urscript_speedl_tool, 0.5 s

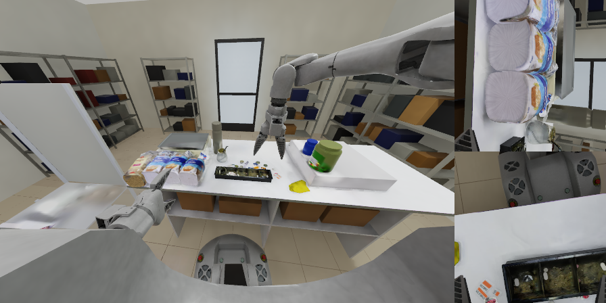R 196 358 516, 0 100 0, -97 0 25, 119. L -227 381 347, 1 36 93, -1 -93 36, 119. Base. Camera 568, -1 54 84, 100 1 0

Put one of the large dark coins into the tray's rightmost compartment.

speedl(in_tool([0.000, 0.000, 0.000, 0.00, 0.00, 0.00]), a=5) # right
rq_move(3) # right
speedl(in_tool([0.000, 0.000, 0.000, 0.00, 0.00, 0.00]), a=5) # left
rq_move(2) # left
set_base([0.048, 0.009, 0.046])
